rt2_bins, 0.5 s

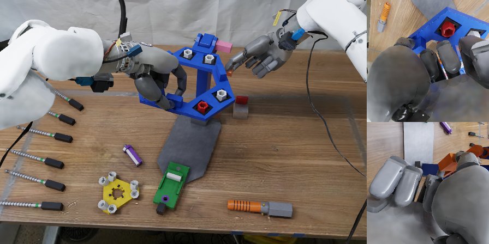R 635 -79 262, -43 79 -43, -48 20 85, 29, tips -30 -147 234, -28 -187 237, -7 -141 131, 15 -145 126, 32 -144 124. L 457 48 333, -9 -23 -97, 96 -29 -2, 12, tips -44 150 234, -45 170 235, -18 134 146, 1 139 144, 16 150 121. Camera 2 10 853, 61 3 -79, 5 -100 1

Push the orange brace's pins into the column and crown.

0 131 139 128 128 128 128 255 128 128 128 128 128 128 128 128 128 128 128 128 128 128 128 128 128 128 128 128 128 255 128 128 128 128 128 128 128 128 128 128 128 128 128 128 128
